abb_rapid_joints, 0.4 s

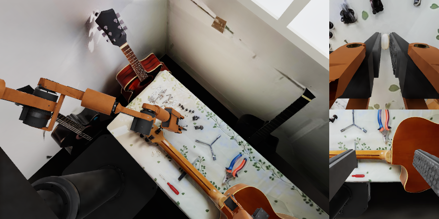R joints 123 -67 -83 -115 29 134 8, 377 -401 311, 24 2 -97, -1 -100 -2, 72. L joints -110 -112 152 -44 -3 47 -8, 485 -100 32, 26 -35 -90, -82 -57 -2, 10. Camera 318 -137 979, 17 17 -97, 70 -71 0
T_ROB_R: MoveAbsJ [122.5,-67.0,-83.3,-115.4,29.1,134.0,7.5], vmax, fine, tool0;
T_ROB_R: g_MoveTo 72.0;
T_ROB_L: MoveAbsJ [-109.7,-112.1,151.6,-44.0,-3.1,46.8,-7.9], vmax, fine, tool0;
T_ROB_L: g_MoveTo 10.2;

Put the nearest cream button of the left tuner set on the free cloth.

T_ROB_L: MoveAbsJ [-109.7,-112.3,151.5,-42.6,-3.1,45.7,-7.8], vmax, fine, tool0;
T_ROB_L: g_MoveTo 4.7;
